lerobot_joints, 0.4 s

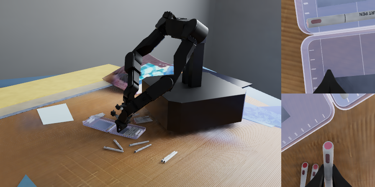R joints -45 7 101 -61 -92 -45 41, 366 -32 54, 0 -1 -100, 22 -98 1, 11. L joints 33 -4 -33 25 -4 -29 -21, 483 96 15, 30 -30 -90, -79 -61 -6, 0. Camera 908 1682 881, -32 -88 -34, -94 35 0
{"right_j1.pos": -44.7, "right_j2.pos": 6.7, "right_j3.pos": 101.2, "right_j4.pos": -60.6, "right_j5.pos": -92.0, "right_j6.pos": -45.4, "right_j7.pos": 40.8, "right_grip.pos": 11, "left_j1.pos": 33.0, "left_j2.pos": -4.0, "left_j3.pos": -32.6, "left_j4.pos": 25.1, "left_j5.pos": -3.9, "left_j6.pos": -29.5, "left_j7.pos": -20.7, "left_grip.pos": 0}

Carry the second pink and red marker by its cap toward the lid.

{"right_j1.pos": -49.1, "right_j2.pos": 10.9, "right_j3.pos": 106.8, "right_j4.pos": -57.9, "right_j5.pos": -87.9, "right_j6.pos": -29.9, "right_j7.pos": 43.7, "right_grip.pos": 0, "left_j1.pos": 33.0, "left_j2.pos": -3.7, "left_j3.pos": -32.5, "left_j4.pos": 24.5, "left_j5.pos": -3.8, "left_j6.pos": -29.5, "left_j7.pos": -21.9, "left_grip.pos": 0}
